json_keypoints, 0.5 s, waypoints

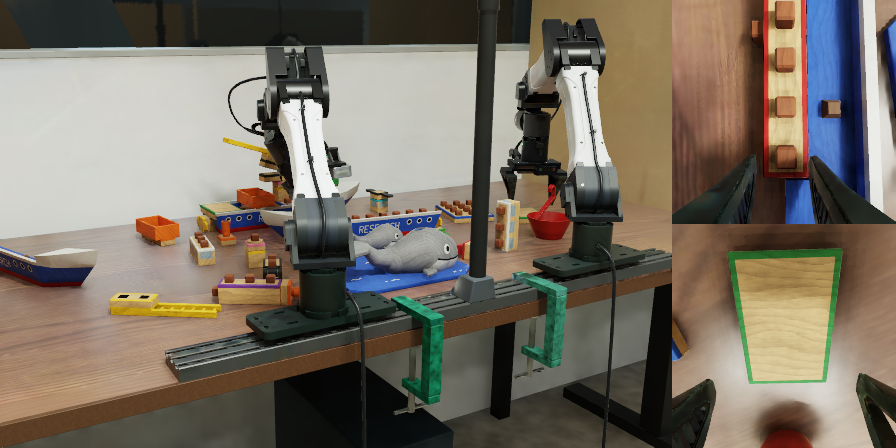R 361 -460 50, 0 0 -100, -44 -90 0, 87. L 456 18 50, -5 -49 -87, -99 10 0, 34. Camera -784 651 379, 86 -46 -24, -47 -88 0
{"right": {"points": [360.7, -460.4, 170.4, 384.1, -412.0, 50.4, 337.1, -508.6, 50.4]}, "left": {"points": [461.9, 76.4, 154.9, 429.0, 20.5, 50.3, 482.9, 14.9, 50.4]}}

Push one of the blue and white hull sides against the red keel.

{"right": {"points": [360.8, -460.4, 170.3, 384.2, -412.2, 50.3, 337.3, -508.5, 50.3]}, "left": {"points": [460.1, 75.9, 148.7, 425.0, 19.3, 45.2, 478.8, 13.8, 44.2]}}
